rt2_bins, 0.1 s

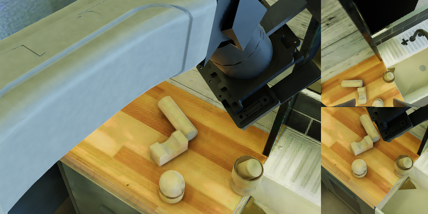R 344 -20 227, 57 -12 -81, -45 -87 -18, 67. Camera 16 -131 633, 51 34 -79, 56 -83 0

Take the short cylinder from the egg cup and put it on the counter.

0 128 125 120 135 137 110 45
